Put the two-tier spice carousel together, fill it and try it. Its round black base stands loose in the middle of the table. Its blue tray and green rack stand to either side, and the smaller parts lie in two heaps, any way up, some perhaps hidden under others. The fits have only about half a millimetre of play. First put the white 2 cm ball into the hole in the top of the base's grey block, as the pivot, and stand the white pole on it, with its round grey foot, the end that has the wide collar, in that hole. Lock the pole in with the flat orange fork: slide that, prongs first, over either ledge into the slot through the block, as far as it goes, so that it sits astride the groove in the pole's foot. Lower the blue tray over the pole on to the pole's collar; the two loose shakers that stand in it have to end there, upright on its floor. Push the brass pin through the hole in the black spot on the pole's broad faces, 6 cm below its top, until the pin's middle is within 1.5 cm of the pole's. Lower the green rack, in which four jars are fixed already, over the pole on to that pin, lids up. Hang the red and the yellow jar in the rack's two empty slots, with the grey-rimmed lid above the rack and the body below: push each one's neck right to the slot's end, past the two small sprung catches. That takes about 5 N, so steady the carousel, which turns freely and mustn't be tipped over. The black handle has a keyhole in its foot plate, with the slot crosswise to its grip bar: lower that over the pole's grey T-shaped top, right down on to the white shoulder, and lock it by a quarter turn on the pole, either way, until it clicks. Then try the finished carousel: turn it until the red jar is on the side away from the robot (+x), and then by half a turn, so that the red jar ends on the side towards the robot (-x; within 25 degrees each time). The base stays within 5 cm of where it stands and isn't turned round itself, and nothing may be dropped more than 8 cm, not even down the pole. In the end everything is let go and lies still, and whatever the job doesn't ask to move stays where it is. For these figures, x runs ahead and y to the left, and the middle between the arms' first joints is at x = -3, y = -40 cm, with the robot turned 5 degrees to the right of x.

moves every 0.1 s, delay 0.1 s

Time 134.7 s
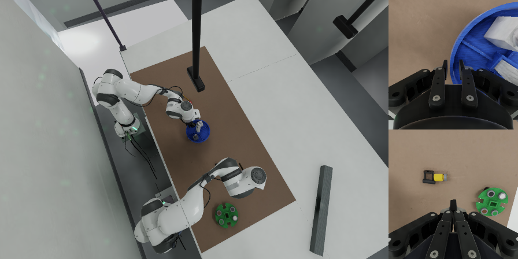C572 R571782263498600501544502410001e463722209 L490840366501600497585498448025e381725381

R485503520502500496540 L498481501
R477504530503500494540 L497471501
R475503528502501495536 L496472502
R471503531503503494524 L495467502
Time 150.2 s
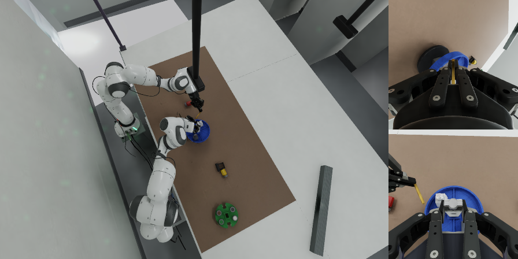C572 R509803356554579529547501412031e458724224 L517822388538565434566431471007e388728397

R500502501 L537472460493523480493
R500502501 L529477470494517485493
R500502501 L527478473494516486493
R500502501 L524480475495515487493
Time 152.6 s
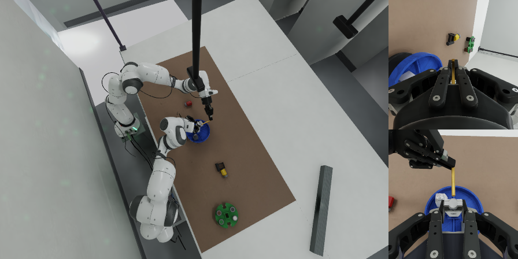C572 R509803356554579529547501412031e458724224 L533810367524548416524413457007e404738407

R499502501
R500502501
R500502501
R499502501
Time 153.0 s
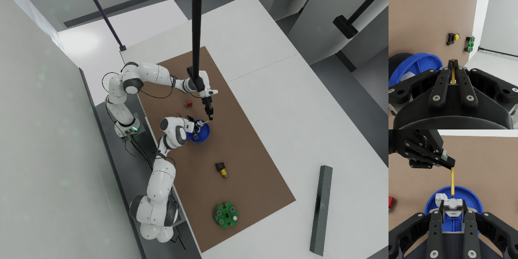C572 R509803356554579529547501412031e458724224 L533810368524548416524413457007e404739407

R499502501
R499502501 L495499498500499499493
R499502501 L491499497499499497493
R500502501 L489499496
R500502501 L487499494
R499502501 L487498495
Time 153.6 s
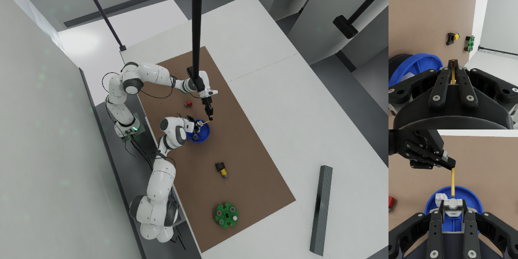C572 R509803356554579529547501412031e458724224 L533811367524547415521412457007e404739407

R499502501 L487497496
R499502501 L489496497
R500502501 L490497498500497500493
R500502501 L491497499500497500493
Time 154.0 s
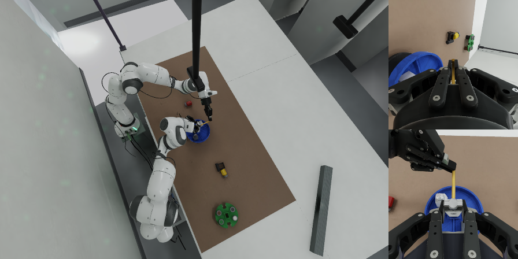C572 R509803356554579529547501412031e458724224 L532811366524547415521412457007e403738406

R499502501 L491497499499497500493
R499502501 L491498500
R499502501 L493500500
R499502501 L495501499
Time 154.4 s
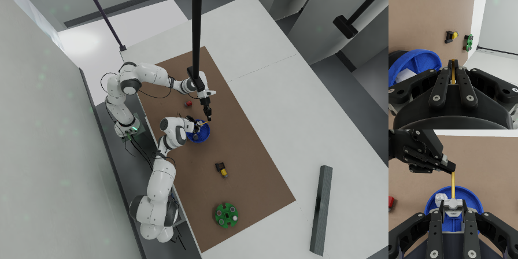C572 R509803356554579529547501412031e458724224 L530810366525546415522412458007e402736405

R499502501 L498501498
R499502501 L499501498
R500502501 L499501498
R500502501 L499501497
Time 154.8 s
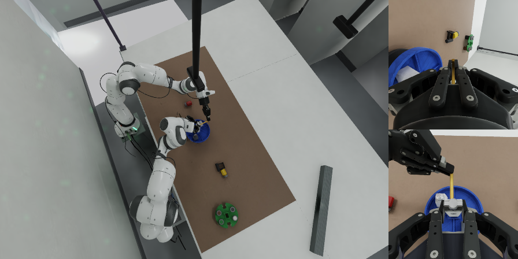C572 R509803356554579529547501412031e458724224 L529810366526547415522412458007e400735405

R500502501 L498501497
R500502501 L498501496
R500502501 L497501496
R500502501 L496501495
